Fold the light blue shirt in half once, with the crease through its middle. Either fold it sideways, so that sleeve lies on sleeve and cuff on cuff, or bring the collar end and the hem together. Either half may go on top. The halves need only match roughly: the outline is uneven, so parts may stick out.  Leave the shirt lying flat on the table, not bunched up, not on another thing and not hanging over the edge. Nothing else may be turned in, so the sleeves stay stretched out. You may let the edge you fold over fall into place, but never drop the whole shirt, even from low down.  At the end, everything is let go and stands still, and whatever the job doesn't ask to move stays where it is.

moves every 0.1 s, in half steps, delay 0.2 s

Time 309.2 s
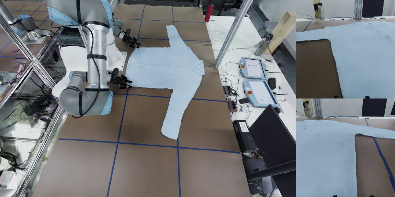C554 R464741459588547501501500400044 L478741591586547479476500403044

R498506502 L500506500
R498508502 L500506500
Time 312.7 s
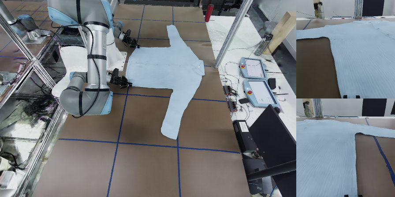C554 R464742459589546501501500400011 L478743590586547479476500403014

R500490496500500506490 L498490504502500504490
R500480496500500510490 L498478502502500510490
R498452494501498522490 L494450502503500522490
R498430492503498532490 L488424501505500530490
R491400488504496544490 L476392497506498544490
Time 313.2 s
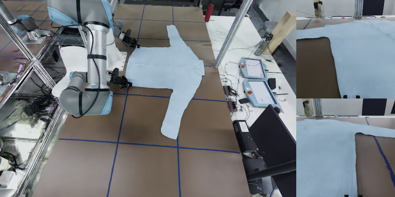C554 R464741459587549501501501400011 L478741590585549479476500403014

R485376487506494554490 L464368494508496552490
R481360483507492560490 L452352490509494560490
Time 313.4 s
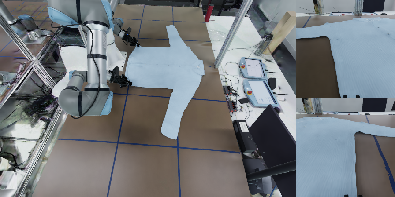C554 R464736459584555502501502400011 L477736590581555480477499403014

R479352483507492566490 L441342489509492564490
R481350483507490568490 L437342489507490566490
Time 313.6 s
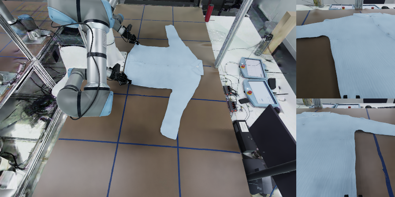C554 R463729458577564503501503400011 L475728589574565482478498403014

R483352483507488568490 L437344489507490568490
R493356484505488568490 L448348490505490568490
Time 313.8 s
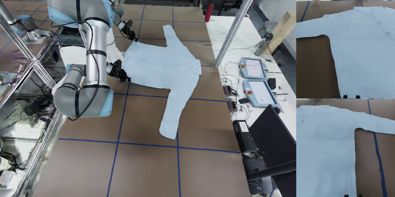C554 R462720456567574505502505400011 L471719588565574484480497402014

R501360484505488568490 L457354488505490568490
R521362487505488566490 L482356491505490566490
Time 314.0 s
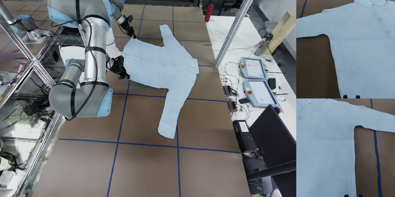C554 R461711455555583507503507400010 L467710587554583487483495402014

R540364488505490564490 L504358490505490566490
R576370491505492560490 L550366492503494562490
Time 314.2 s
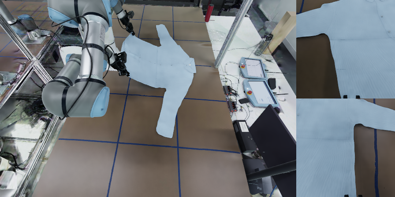C554 R462703454543590509504508400010 L465701587542590489486494401014

R604378493504494556490 L588374494503496558490
R634390496504496552490 L626388494500498554490
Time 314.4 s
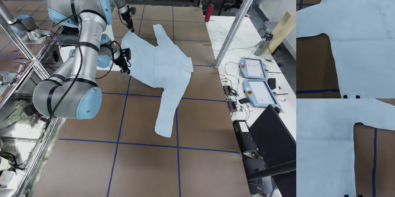C554 R464696453530595510505509401010 L466693586530595491489494401014

R656402497504498550490 L652400493500500550490
R674420496504500550490 L672418492500500550490
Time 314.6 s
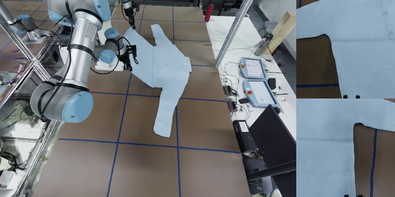C554 R471689453519598510505509401010 L472686586518598492490493401014

R684432496504500550490 L684432492500500550490
R692450495506502550490 L694450491500500550490
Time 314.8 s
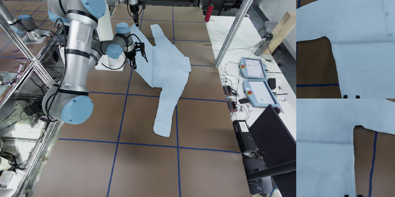C554 R480685453508599511505510401010 L481681586508599492491493401014

R696464495506502550490 L700464493498498550490
R698484495504502550490 L702484493498498550490
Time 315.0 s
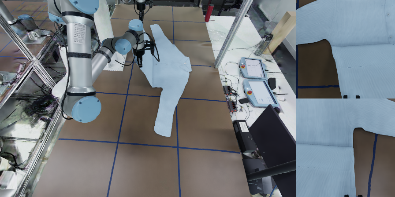C554 R491682453498599511504511401010 L492677585497600493492492401014

R698500495504502548490 L704502495500498550490
R694522495502502548490 L702522495500498550490
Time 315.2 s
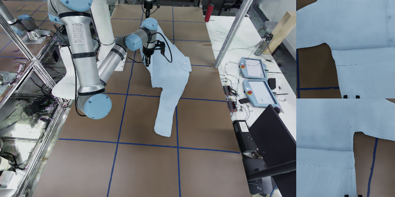C554 R502680452487598512503512401010 L503676584486599493492492401014

R690538494502502548490 L698538497500498550490
R680560494502502550490 L690560498500498550490
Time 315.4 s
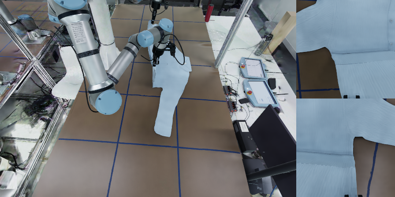C554 R514681452477597512501513401010 L515676584476597493493491401014

R672578492502502552490 L684578498500498550490
R656600493502502554490 L668602499500498552490
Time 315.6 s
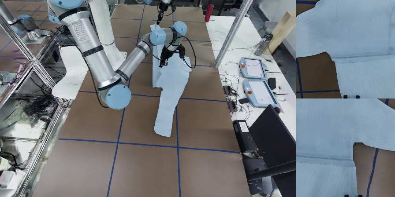C554 R525684452467594513500513401010 L527679584466594493494491401014

R642618496502502556490 L654620499500498554490
R616638499502502556490 L628640498500498556490
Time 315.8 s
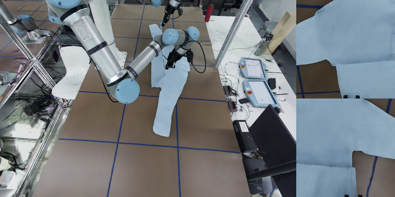C554 R535690451457589513498513401010 L538685584456590494496491400013

R596652500502502556490 L606656499501498558490
R564652501502502552490 L574654503500498552490
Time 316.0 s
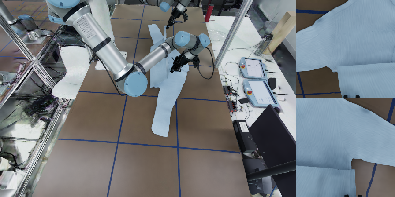C554 R544697451447584513496513401010 L547692583446584494497491400013

R538648504502500548490 L550648504500498548490
R518622503502500540490 L524624503500500538490
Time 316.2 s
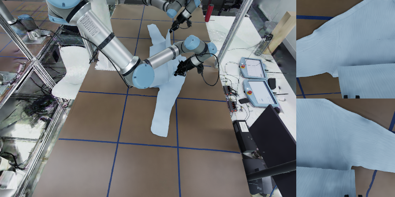C554 R550707451438577514494513401010 L553702584436577494499491400013

R504600504501500532490 L510600502499500532490
R496572504501500522490 L500572502499500522490
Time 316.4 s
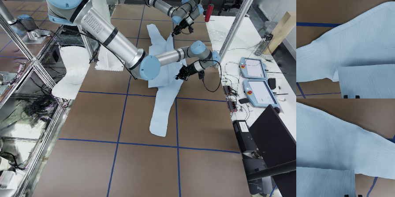C554 R552716451430570514492513401010 L556711584429570494500491400013

R494552502501500516490 L496552500501500516490
R494532502500500510490 L496532500500500510490
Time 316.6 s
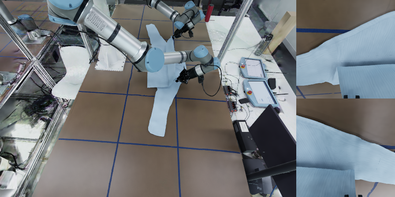C554 R552721451426566515491512401010 L557717584425566493501491400013

R496518502500498506490 L496520500
R498510502 L498510498
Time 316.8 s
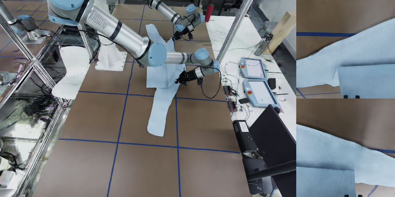C554 R552724451424563515491512401010 L556719584423564493501491400013

R498504502 L498506498
hold
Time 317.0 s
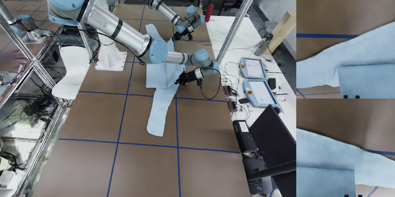C554 R551725451423563515491512401010 L556720584422563493502491400013

hold
hold
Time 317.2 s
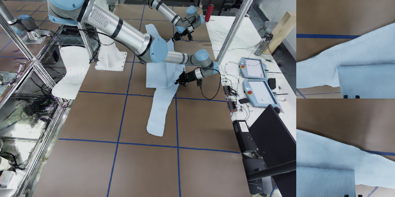C554 R551725451423562514491512401010 L556721584422563493502491400013

hold
R500500500502500500534 L500500498500502500531
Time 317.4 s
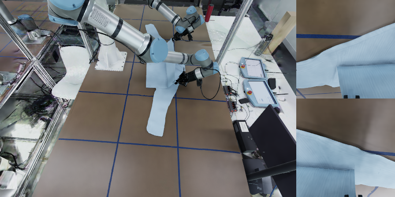C554 R551725451423562514491512401010 L556721584422562493502491400013

R502500500502500500534 L500500498500502500531
R502500502502500500534 L500500500500502500531
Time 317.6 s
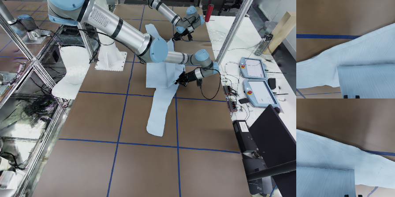C554 R551725451423562514491512401010 L556721584422562493501491400013

R502500502500500500534 L502500500500502500531
R509498480498502492520 L513498521500500492527
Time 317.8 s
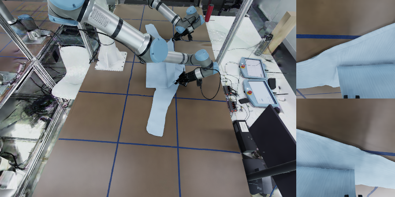C554 R551725451423562514492512401024 L556721584422562494501491400017

R516496455497502484505 L524498541499502484512
R524486411493502468500 L540486584501502468500
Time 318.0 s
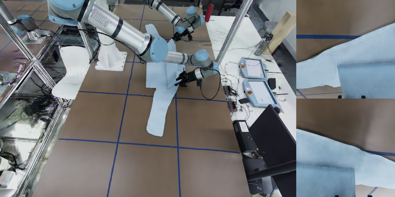C554 R551725451423562514492512401044 L556721584422563494501491400044

R532474368490504456500 L556474624502502456500
R529448341488504444500 L557448652504502444500
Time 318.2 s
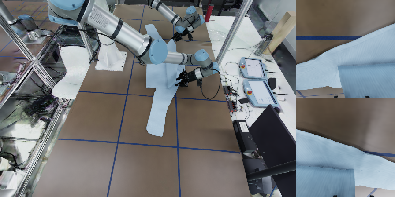C554 R552726449425565514492512401044 L558721586425565495500491400044

R522426323487506437500 L554424670503502436500
R508396325487506431500 L540394670503502430500
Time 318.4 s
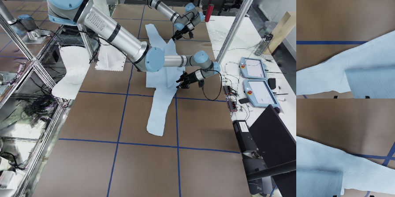C554 R554724441432572512493510401044 L561720594431572495498492400044

R498372330485506429500 L527372667503502428500
R488362356487506433500 L512362644503502432500
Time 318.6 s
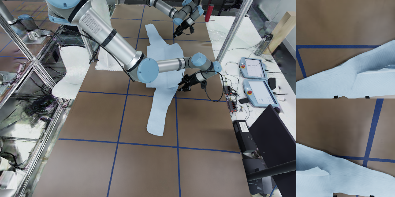C554 R556720430442581511493509401044 L565715604442581497496493400044

R479358381487506439500 L501358622501502436500
R478376413490506450500 L496376590502502448500
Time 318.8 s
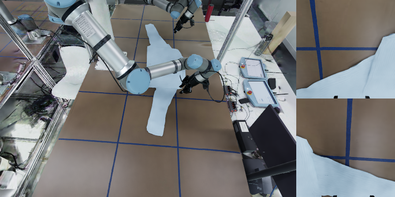C554 R556712420455589509494507400044 L566708614454589497494494400044

R479396437492504460500 L493396566500502458500
R484428461495504472500 L494428542501500472500
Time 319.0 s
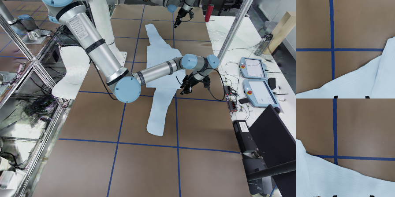C554 R555704413467594507493505400044 L567700621466594498493495400044

R491454476497502482500 L495454526501500484500
R495474486498502490500 L497474514500500492500
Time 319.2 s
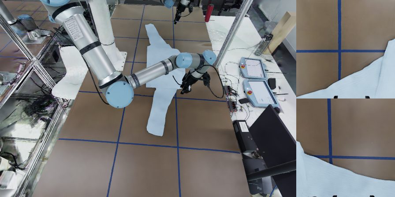C554 R554698410474596505493504400044 L566694624474596498492496400044

R498486490 L498486508
R500492494 L500492506
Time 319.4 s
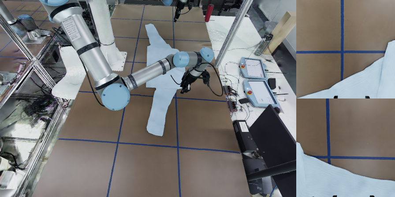C554 R553696409477597505493503400044 L566692625476597499492497400044

R500494494 L500496506
R500496496 L500496504
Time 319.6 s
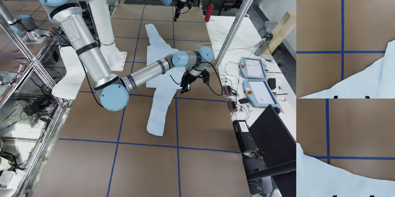C554 R553696409478597505493503400044 L566691625477597498492496400044

R500496496 L500498504
R500498496 L500498504
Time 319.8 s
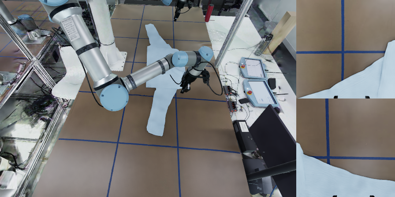C554 R553695409478597504493503400044 L566691626477597498492496400044

R500498496 L500498504
R500498496 L500496504
R500498496 L500496504
R500498496 L500496502
R500498496
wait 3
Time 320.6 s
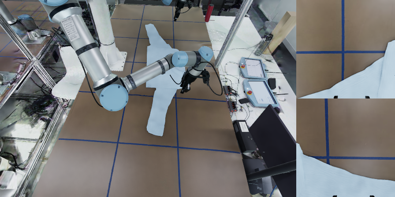C554 R553695408478597504492503400044 L566691626477597498492496400044

hold
hold
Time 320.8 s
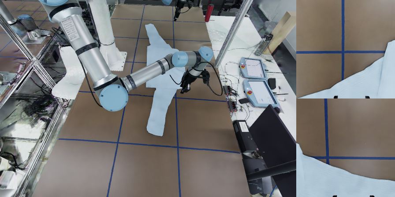C554 R553695408478597505492503400044 L566691626477597498492496400044

hold
hold
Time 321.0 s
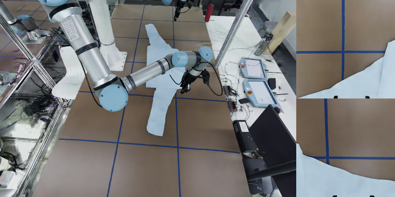C554 R553695408478597505492503400044 L566690626477597498492496400044

hold
hold
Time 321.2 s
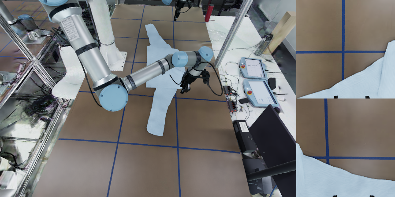C554 R553695408478597505492503400044 L566690626477597498492496400044

hold
hold
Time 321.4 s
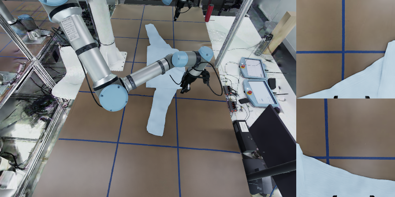C554 R553695408478597505492503400044 L566690626477597498492496400044

hold
hold
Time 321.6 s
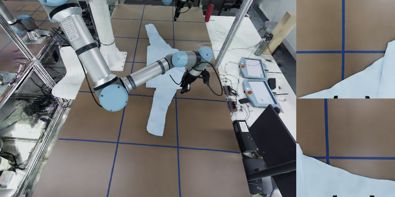C554 R553695408478597505492503400044 L566690626477597498492496400044

hold
hold
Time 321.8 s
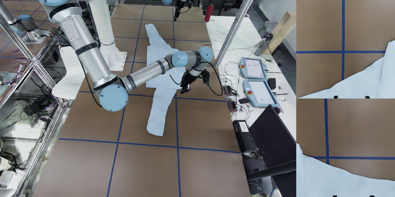C554 R553695408478597505492503400044 L566690626477597498492496400044

done
